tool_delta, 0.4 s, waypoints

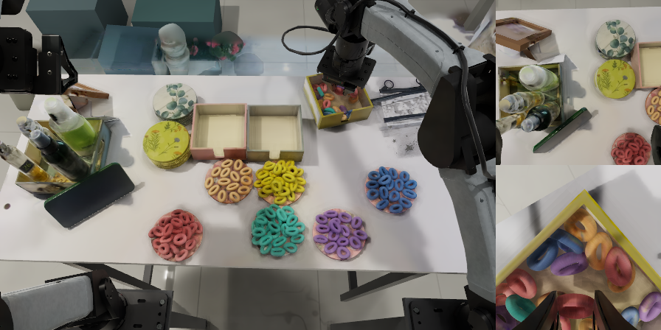R 192 635 494, 9 99 12, 88 -3 -48, 25. L -291 354 305, 2 87 49, 100 0 -4, 98. Camera 679, -2 90 43, 100 2 0

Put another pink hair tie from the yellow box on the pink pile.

R474490433512500456496 L500500500
